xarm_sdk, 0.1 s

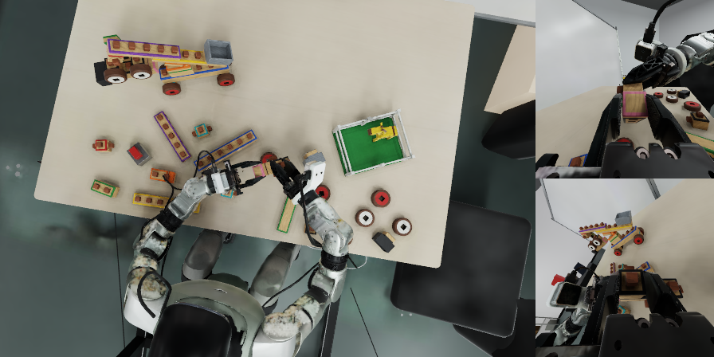R 364 -52 156, 60 76 -25, 43 -57 -70, 31. L 336 -15 151, 48 -85 23, -85 -51 -11, 31. Camera 268 -50 935, 7 1 -100, 25 -97 0
right.set_servo_cartesian([364.3, -52.5, 155.6, -110.0, -42.1, -24.4])
right.set_gripper_position(323)
left.set_servo_cartesian([336.0, -14.6, 151.0, -26.0, -75.0, 146.2])
left.set_gripper_position(319)

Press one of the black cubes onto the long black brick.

right.set_servo_cartesian([365.4, -53.3, 156.2, -109.7, -42.5, -25.2])
right.set_gripper_position(735)
left.set_servo_cartesian([336.3, -15.1, 150.2, -27.4, -75.6, 147.5])
left.set_gripper_position(0)
